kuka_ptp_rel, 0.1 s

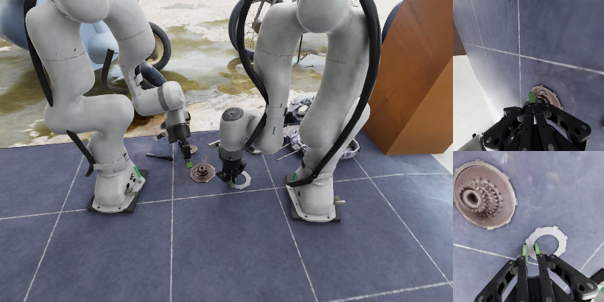R joints 38 9 37 -166 -44 171 82, 20 -69 13, 1 0 -100, 61 -79 0, 21. L joints 17 2 -67 -165 -58 130 -110, 56 111 64, -66 -26 -71, 64 29 -71, 0. Camera -610 -80 788, 72 4 -69, 5 -100 0

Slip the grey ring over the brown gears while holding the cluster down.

R: PTP_REL {A1 -9.19, A2 -3.78, A3 13.53, A4 -1.36, A5 17.65, A6 -0.80, A7 -14.38}
R: GRIP(0.0)
L: PTP_REL {A1 -1.57, A2 4.25, A3 3.06, A4 0.21, A5 2.93, A6 3.67, A7 -0.69}
L: GRIP(0.4)
